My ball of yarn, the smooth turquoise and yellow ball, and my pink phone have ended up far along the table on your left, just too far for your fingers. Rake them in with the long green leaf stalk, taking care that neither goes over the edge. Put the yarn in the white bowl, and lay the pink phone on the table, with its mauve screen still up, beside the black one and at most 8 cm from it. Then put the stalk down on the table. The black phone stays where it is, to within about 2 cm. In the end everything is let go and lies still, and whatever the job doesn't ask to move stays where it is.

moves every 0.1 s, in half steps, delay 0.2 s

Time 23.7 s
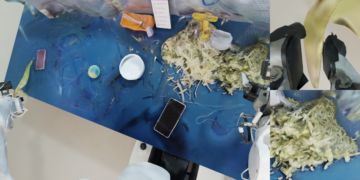C566 R541638275512556582599500486121e520635152 L225669270420555524560574531014e336585238

L490504502
L493504501
L495500502
hold
hold
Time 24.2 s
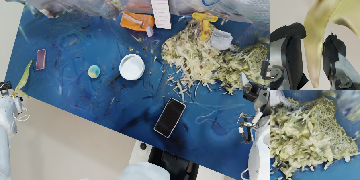C566 R541638275512556582599500486121e520635152 L223670270420555525560574531014e336588235

hold
hold
L505510498499498502490
L511518496
L514524498499498502490
L511520496
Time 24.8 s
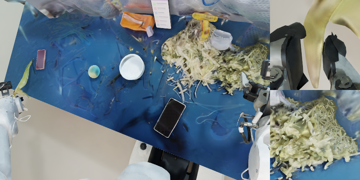C566 R541638275512556582599500486121e520635152 L224672270419554523559574531014e336590234

L510520498503504499490
L510520498506508496490
L513524495506510492490
L516528495507512490490
L519516498504514496490
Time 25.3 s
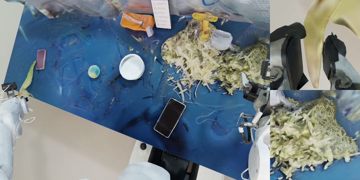C566 R541638275512556582599500486121e520635152 L228678270423556531564571531014e337591234

L520506501500516500490
L522502504501512498490
L521500502501508498490
L517498502500506500490
L513498502
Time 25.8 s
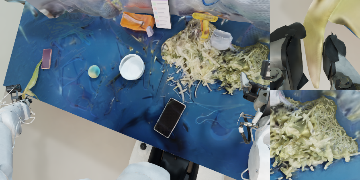C566 R541638275512556582599500486121e520635152 L233680271428557540568569524014e337590236

L508498502500502500490
L508500502500504500490e495488502
L511500501500506500490
L511498501
L511498501500504500490
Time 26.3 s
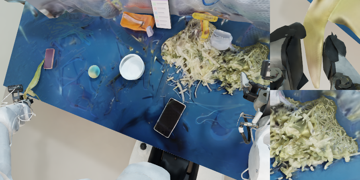C566 R541638275512556582599500486121e520635152 L236680271429557542569569522014e337588238

L506498501
hold
hold
hold
L518498500500502500490
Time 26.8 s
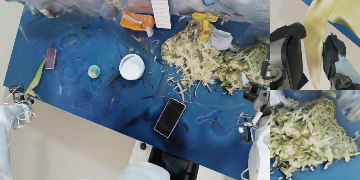C566 R541638275512556582599500486121e520635152 L237679271430557543569569521014e338585239

L538498499500506500490
L545500500501510498490
L542502501501512498490
L539502497500510500490
L542502496500510500490
L548502493500508500490
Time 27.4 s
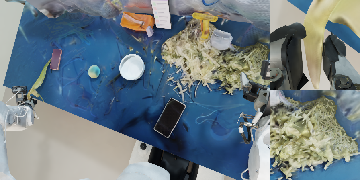C566 R541638275512556582599500486121e520635152 L248679271434556550570570514014e339580243

L555504487e501470512
L563504484e499466511
L566502483502500496490
L566502483
L565502481
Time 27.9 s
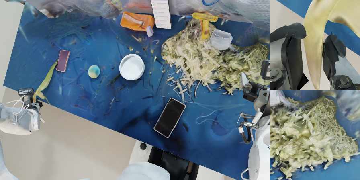C566 R541638275512556582599500486121e520635152 L262679267436556553571570512014e340574247

L567502482
L567504482
L569504483
L567502482e499484502
L543504490e495488497
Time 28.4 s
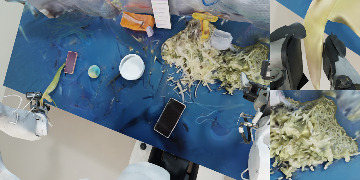C566 R541638275512556582599500486121e520635152 L279679262436556553570570511014e342570249

L536502491
L538500490
L540502491
L527496495
L518488500
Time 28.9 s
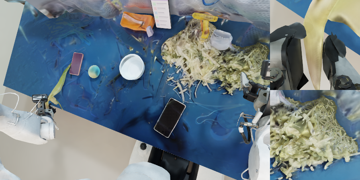C566 R541638275512556582599500486121e520635152 L288679259436556552571570512014e342567250

L496476507
L480470514
L484480510
L496492504
hold
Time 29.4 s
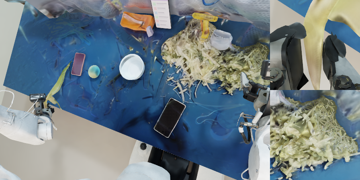C566 R541638275512556582599500486121e520635152 L286674261436556553571570512014e343564251

hold
hold
L508498488498486490490
L516494477498472481490
L521492479502468479490
L522496482503468479490
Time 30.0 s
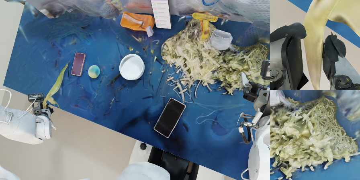C566 R541638275512556582599500486121e520635152 L288674257435563543575563521014e343559250

L524506487506468478490
L526514493506468478490
L525518494506468478490
L528522498506468478490
L528524503509468478490
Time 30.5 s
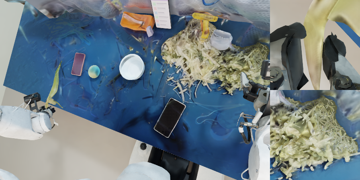C566 R541638275512556582599500486121e520635152 L294677253438574526576547546014e341552248

L527522513512468479490
L525522517512468479490
L528522520512468479490
L523522525514468480490
L525524530516470481490
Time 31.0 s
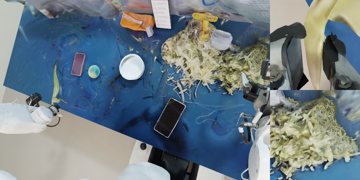C566 R541638275512556582599500486121e520635152 L301683254447583516565528570014e336551243

L523524536517468484490
L520522537517470484490
L511514523510482489490
L503516513505490494490
L502520510504492496490
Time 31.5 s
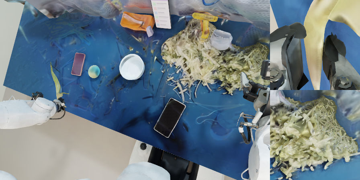C566 R541638275512556582599500486121e520635152 L305688261455588515551511585014e332553239

L501520507504492497490
L500518504504492497490
L498514504503494499490
L499512502503494499490
L500510504
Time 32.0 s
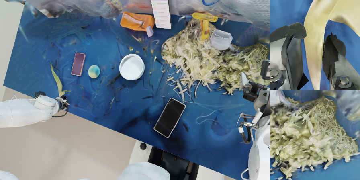C566 R541638275512556582599500486121e520635152 L306693263457589516545507589014e331557238

L497510505503496499490
L497510505
L499506502
L499504502
hold
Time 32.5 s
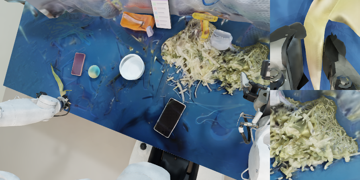C566 R541638275512556582599500486121e520635152 L307695264457589516543505590014e331559238

hold
hold
hold
L501494498501498498540
L504490497501498498540
